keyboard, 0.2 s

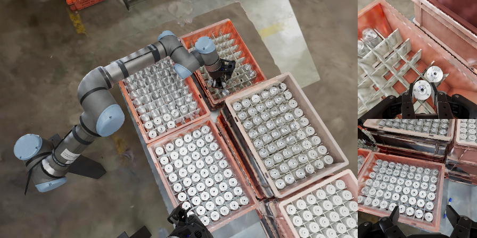R 60 845 -66, 39 85 34, 63 2 -77, 88. L 221 1160 554, 38 91 -14, -35 0 -94, 35. Camera 1265, 0 95 30, 100 0 0

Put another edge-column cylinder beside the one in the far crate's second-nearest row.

L> f1 x35
